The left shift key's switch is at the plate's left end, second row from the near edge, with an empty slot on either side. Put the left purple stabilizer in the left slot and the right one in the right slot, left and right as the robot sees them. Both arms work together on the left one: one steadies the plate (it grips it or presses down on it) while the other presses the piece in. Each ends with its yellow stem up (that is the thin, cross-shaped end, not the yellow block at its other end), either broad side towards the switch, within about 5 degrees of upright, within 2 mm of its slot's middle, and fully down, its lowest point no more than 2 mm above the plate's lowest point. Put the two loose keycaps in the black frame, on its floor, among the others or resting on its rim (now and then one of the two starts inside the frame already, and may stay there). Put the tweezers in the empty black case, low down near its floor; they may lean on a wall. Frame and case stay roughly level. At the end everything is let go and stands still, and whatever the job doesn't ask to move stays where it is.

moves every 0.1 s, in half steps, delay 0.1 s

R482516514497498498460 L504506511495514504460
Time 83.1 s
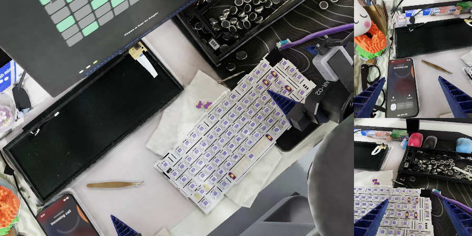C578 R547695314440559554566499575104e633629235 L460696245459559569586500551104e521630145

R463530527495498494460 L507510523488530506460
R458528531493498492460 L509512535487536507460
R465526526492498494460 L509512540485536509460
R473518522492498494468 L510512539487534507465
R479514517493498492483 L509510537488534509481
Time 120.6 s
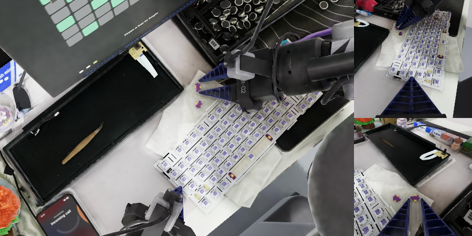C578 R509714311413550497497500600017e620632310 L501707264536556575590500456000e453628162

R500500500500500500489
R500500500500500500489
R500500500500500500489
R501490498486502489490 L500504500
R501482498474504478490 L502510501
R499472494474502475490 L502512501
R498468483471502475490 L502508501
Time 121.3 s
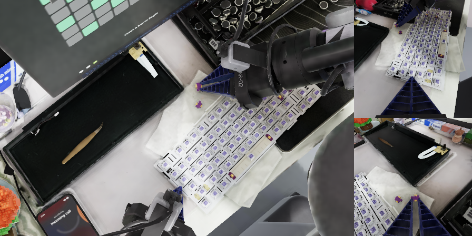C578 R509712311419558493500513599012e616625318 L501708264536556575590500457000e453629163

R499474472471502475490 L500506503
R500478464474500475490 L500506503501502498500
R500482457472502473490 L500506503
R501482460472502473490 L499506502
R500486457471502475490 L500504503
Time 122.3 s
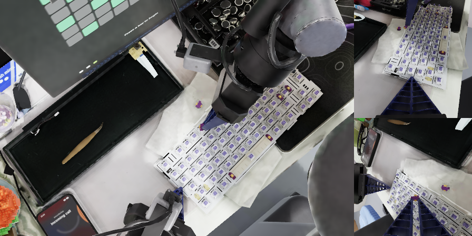C578 R510703289449577462527556578012e586600335 L501712264537556574590499456000e454631164

R504496465490528480490 L500506503
R507498462487532477490e525540494 L500506503
R504498462487534477490e535554491
R503498470488534480490
R502500474488532480490
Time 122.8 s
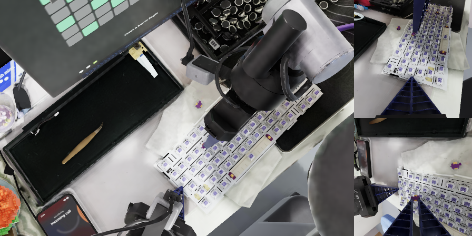C578 R512703281455583467558555560012e586604335 L501713264537555575590499456000e454632164

R505500474486530479490
R504500478488530480490
R503502480488530480490
R502502481488530480490
R502502484489532479490
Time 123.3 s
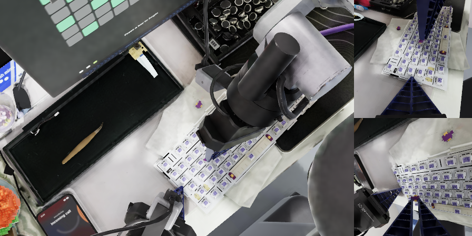C578 R513704275462587469581547534012e585610333 L501713264537555575590499456000e454632164

R504502485489532479490
R501500486488530480490
R501502488488530480490
R501504493489532479490e497522490
R501504493487532477490e497524490
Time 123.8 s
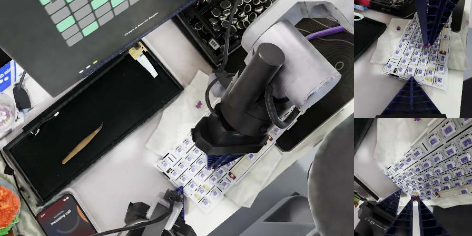C578 R513704272471591469595532504012e583613332 L501713264537555575590499456000e454632164

R499502492486532479490
R498504493488532480490
R499504492489532481490
R499506489491534483490
R500506487491534485490
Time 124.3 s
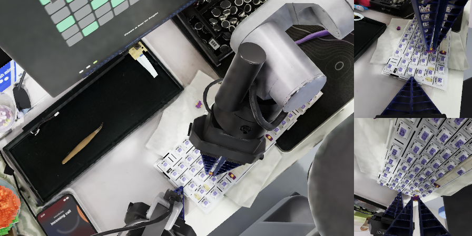C578 R513705269478592466595513473012e582618330 L501713264537555575590499456000e454632164

R498508486493534487490
R498508486493536487490
R498506486491532488490e514530485
R497506490492526491490e514526485
R496504492493522492490
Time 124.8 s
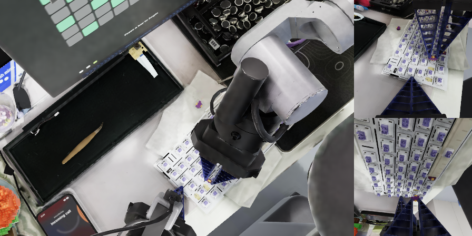C578 R513707266479592466584499445012e583624327 L501713264537555575590499456000e454632164

R498506493496522492490
R498506493496524492490
R499506489493522492490
R499504494496512495490
hold
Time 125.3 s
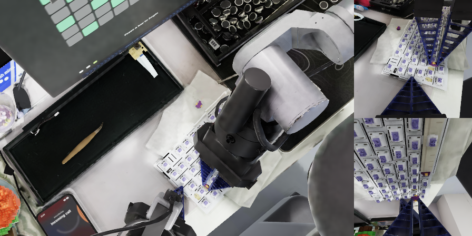C578 R512708264479592466571491430012e584627325 L501713264537555575590499456000e454632164

hold
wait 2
R499506502502502501490
R499512502503500502490
R501514498502500504490
R501512498
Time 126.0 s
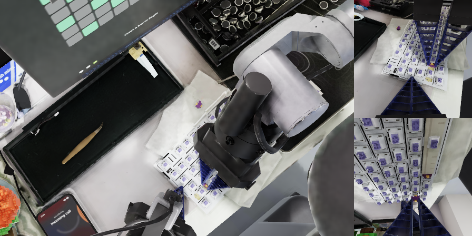C578 R512710264477592468571493429012e584628324 L501713264537555575590499456000e454632164

R504510498
R503510500
R501508498
R500506497
hold
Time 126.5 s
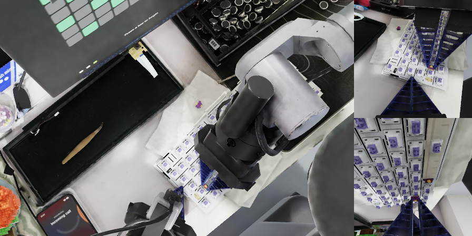C578 R512712264476592468570494429012e585630324 L501713264537555575590499456000e454632164

R499502502
R499502502
R499504502
R499504502
R500504503
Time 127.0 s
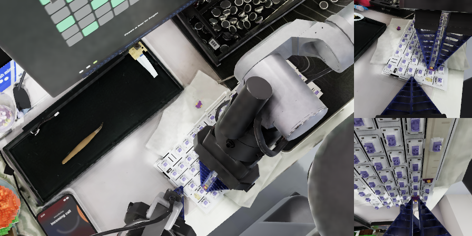C578 R512712264477592468570493429012e585630323 L501713264537555575590499456000e454632164

R500504503
R500504503
R498502503
R498502503
R499502504
R499502504
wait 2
R499502504500500500514
hold
R498502503
R498502503
R499502504
R499478507503498502500
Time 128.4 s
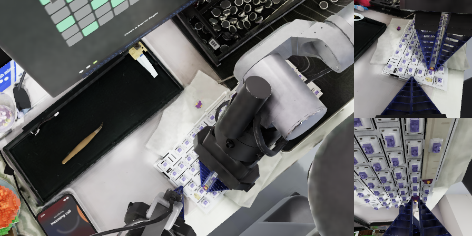C578 R512712264477592467571493430012e585629324 L501713264537555575590499456000e454632165

R499452512503496502500
R499460517508482509496
R500480520512472517491
R504494524514468518494
R503496525513468515500
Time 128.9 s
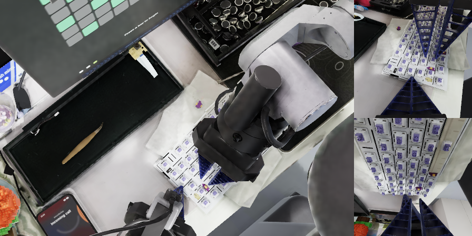C578 R511706267474592470580504441016e586625327 L501713264537555575590499456000e454632165

R503496525513468515500
R503496525514468518500e521488506
R504496524512470517500e522488504
R503494522512470517500
R504496524512470517500
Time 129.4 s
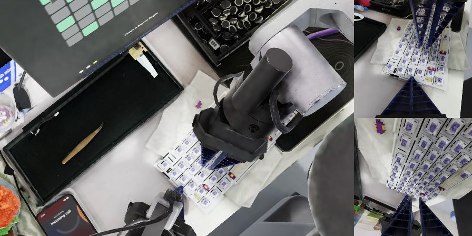C578 R512705273467590472592524469016e589620329 L501713264537555575590499456000e454632165

R504496524512470517500
R504498524513468515500
R503498522515468517500
R503498522514470518500
R504498521512470517500
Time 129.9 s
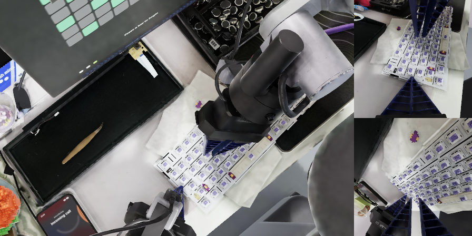C578 R512704278461588473591541501016e592615331 L501713264537555575590499456000e454632165

R502500520513470515500
R502500520513470515500e512490501
R504500518512470517500e514492501
R504500518512470517500
R505502516513470515500
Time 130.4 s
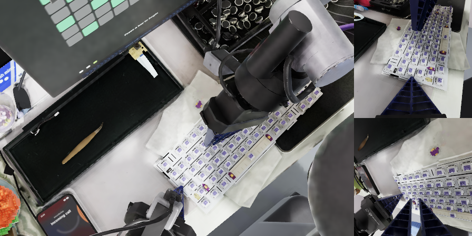C578 R513703282455584470578553532016e594611332 L501713264537555575590499456000e454632165

R502500517515470517500
R503500515514470518500
R503500515512470517500
R503502515513470515500
R501502516513470515500
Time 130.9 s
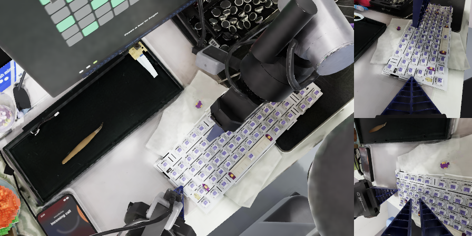C578 R513703285451580466555559559016e594607333 L501713264537555575590499456000e454632165

R502502514513470515500
R503502515515470517500e508500499
R503502515515472517500e515504497
R502502514513476515500
R505504516517492511500
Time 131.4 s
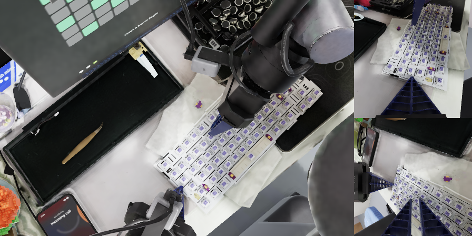C578 R513703288449577462526556579016e595606333 L501713264537555575590499456000e454632165

R503504515517506508500
R506502505518508509500
R502500507514508508500
R502498507518512509500
R502500514527516511500
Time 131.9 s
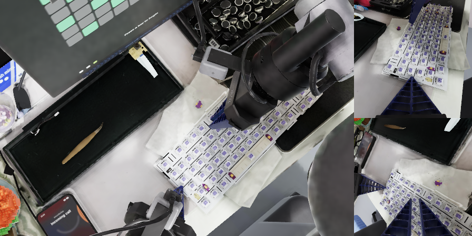C578 R513704292441578478525544586016e603611330 L501713264537555575590499456000e454632165

R505500506527516514500
R502500504529516515500
R505504504530516513500
R506504502527516514500
R506504499515510507500
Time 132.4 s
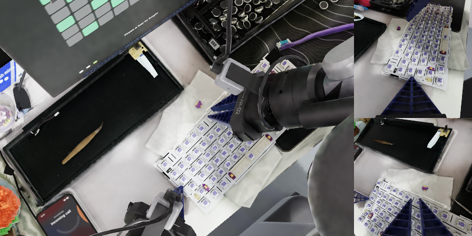C578 R513705297430571509533521592016e615626318 L501713264537555575590499456000e454632165

R506504499514510505500e521536453
R501500508523512510500e524544437
R507508501517510508500
R506508505518510506500
R504506508521514509500
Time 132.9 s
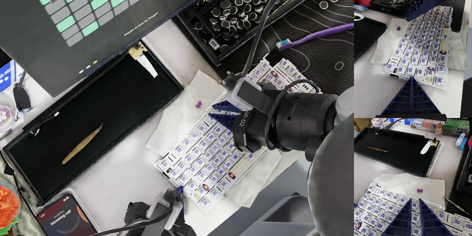C578 R514705298427562528541507591016e620636305 L501713264537555575590499456000e454632165

R506508502517512508500
R508510499507506501500
R506506499
hold
hold
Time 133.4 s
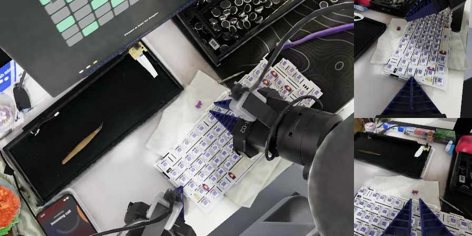C578 R514706299427556538546500589016e621641296 L501713264537555575590499456000e454632165

hold
R494510501500500500507
R489518504500500500507
R488520506500502500505
R489516507
R489512507
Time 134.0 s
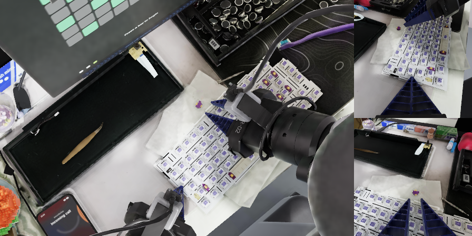C578 R513709300427556539547500588022e619643296 L501713264537555575590499456000e454632165

R489512507
R492512504
R494510505
R494508505
R494508505
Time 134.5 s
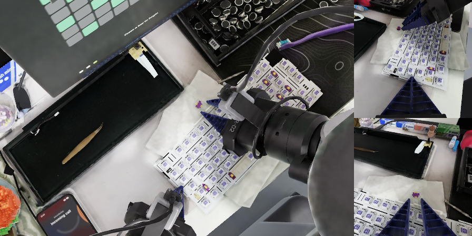C578 R511712301427556539547500588022e617644296 L501713264537555575590499456000e454632165

R495508504
R495508504
R496504502
R496502502
hold
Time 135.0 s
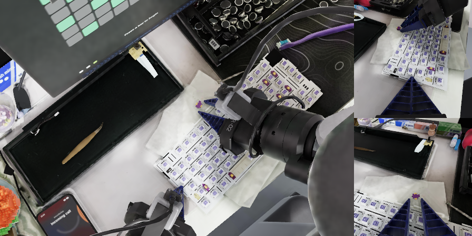C578 R510713302427556539547500588022e616645295 L501713264537555575590499456000e454632165

hold
hold
hold
R500500500500502500478
R500500500500502500478
R500500500500500500489
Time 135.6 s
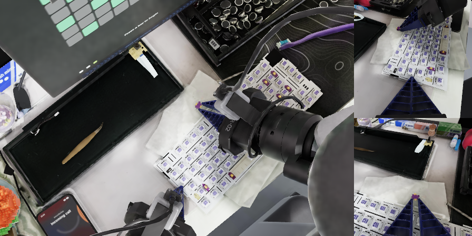C578 R509713302427556539548500588012e616644296 L501713264537555575590499456000e454632165

R502500501500500500489
R502500501500500500489
R503496500486494495490
R501490498473486489490
R498480499469482488490
R496476499470482489490
R494472495470482489490
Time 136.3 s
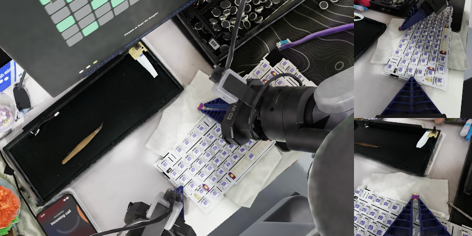C578 R511712301430568520540515590012e614636309 L501713264537555575590499456000e454632165

R493472492471482488490
R493472487471482488490
R495476481470482489490
R496482482470482489490
R498484483471482488490
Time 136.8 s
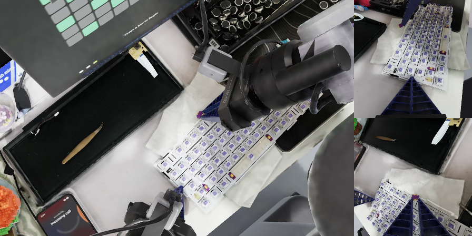C578 R510707295437577487529539588012e605618326 L501713264537555575590499456000e454632165

R496484482473482486490
R499492484477486487490e446456524
R497494490483490492490e470484509
R496494482485504491490
R497494472484516482490
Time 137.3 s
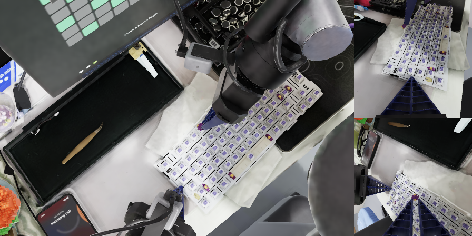C578 R510704290448577463525555580012e593607333 L501713264537555575590499456000e454632165

R499494459483522479490
R498494460488524480490
R500498457488524480490
R498498458485526481490
R498500460485526481490
